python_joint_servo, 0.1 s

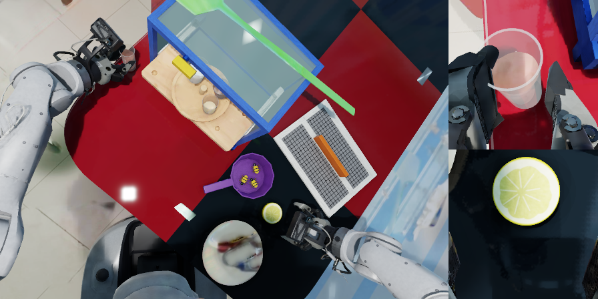R joints -67 23 13 -121 -52 -17 -11, 173 -366 76, 24 48 -85, 89 -46 0, 92. L joints 41 -79 -59 -43 71 -35 -14, 629 90 67, 58 -62 -53, -73 -68 0, 31. Camera 297 3 846, 10 -22 -97, -2 -97 22
right.servo_j([-1.166, 0.408, 0.225, -2.109, -0.908, -0.301, -0.186])
right.gripper.move(0.092)
left.servo_j([0.716, -1.383, -1.022, -0.745, 1.243, -0.603, -0.250])
left.gripper.move(0.031)

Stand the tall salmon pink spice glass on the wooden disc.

left.servo_j([0.718, -1.380, -1.025, -0.753, 1.239, -0.602, -0.255])
left.gripper.move(0.018)
